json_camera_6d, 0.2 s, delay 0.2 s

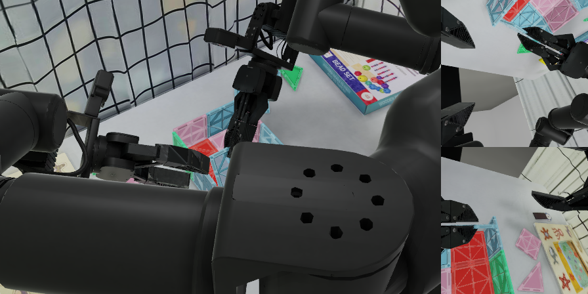R 21 8 1006, -33 94 5, -49 -22 85, 6. L -31 43 859, 92 20 33, 38 -30 -88, 87. Camera 872, 0 -64 -77
{"right": {"position": [0.021, 0.008, 1.006], "rotation": [-0.809, -0.250, -0.532, -0.488, -0.218, 0.845], "gripper": 0.006}, "left": {"position": [-0.031, 0.043, 0.859], "rotation": [0.079, -0.933, 0.351, 0.376, -0.299, -0.877], "gripper": 0.087}}

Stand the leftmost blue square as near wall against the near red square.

{"right": {"position": [0.016, 0.013, 1.016], "rotation": [-0.836, -0.265, -0.481, -0.454, -0.157, 0.877], "gripper": 0.000}, "left": {"position": [-0.031, 0.043, 0.859], "rotation": [0.080, -0.933, 0.350, 0.375, -0.297, -0.878], "gripper": 0.088}}
